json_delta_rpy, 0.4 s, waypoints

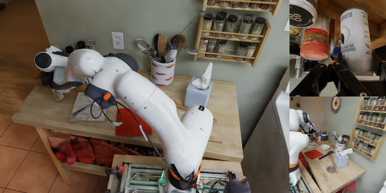R 562 718 140, 69 31 -65, -41 91 -1, 50. Camera -449 115 964, 70 5 -71, 8 -100 0

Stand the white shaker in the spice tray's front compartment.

{"arm": {"position": {"x": 1.2, "y": 1.1, "z": -1.9}, "rotation": {"roll": 0.0, "pitch": -0.2, "yaw": 0.1}, "grip": 0.11}}
